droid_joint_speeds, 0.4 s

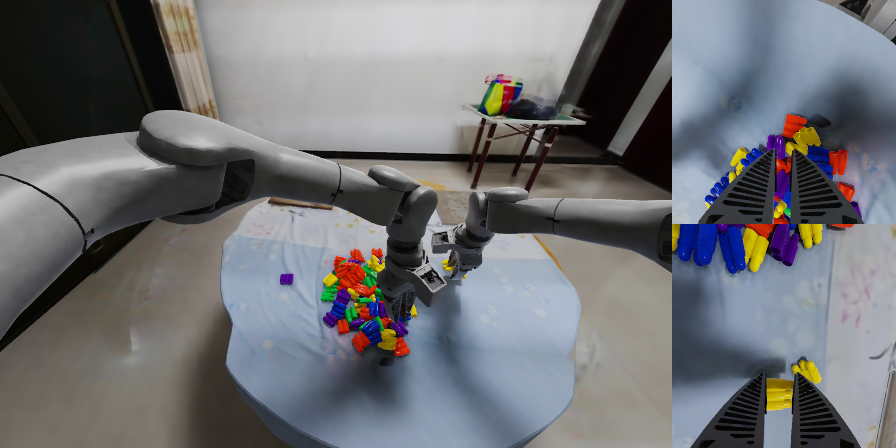R joints 25 -51 -99 -82 5 -38 46, 659 -344 39, 34 -10 -93, 93 -7 35, 36. L joints -41 3 112 -79 -14 14 -64, 455 -129 89, 0 -8 -100, -51 85 -7, 19. Base. Camera 47 25 664, 81 0 -58, 0 -100 0

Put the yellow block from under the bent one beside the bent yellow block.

[-0.01, 0.01, -0.01, 0.01, -0.01, 0.01, 0.00, 0.54, 0.00, -0.12, 0.01, 0.05, -0.10, 0.10, 0.02, 0.83, 0.000, 0.000, 0.000]
